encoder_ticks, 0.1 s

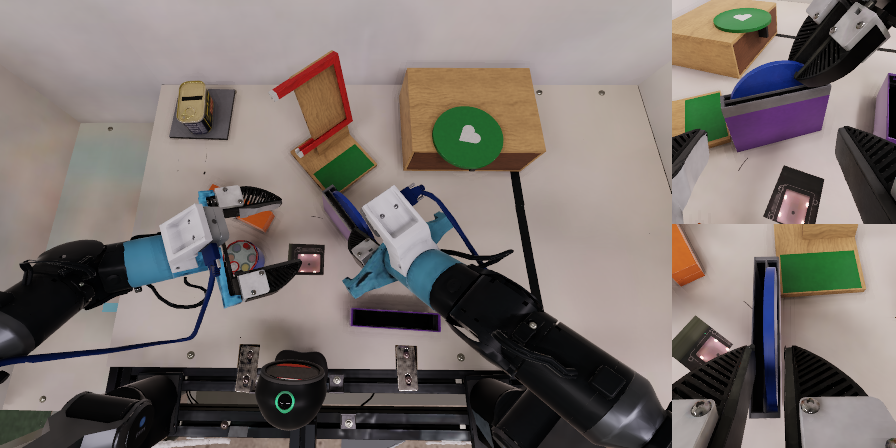R joints 41 73 -40 -12 22 16, 267 -72 118, 53 38 -76, 59 -81 0, 19. L joints -8 81 -30 90 -55 -49, 255 58 139, 30 -87 -40, -94 -33 0, 89. Camera 142 -26 585, 28 1 -96, 0 -100 -1
2516,2874,1596,1912,2299,2232,19,1961,2968,1711,3071,1419,1490,89

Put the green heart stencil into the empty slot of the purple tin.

2518,2837,1564,1935,2371,2206,20,1961,2968,1711,3071,1419,1490,90
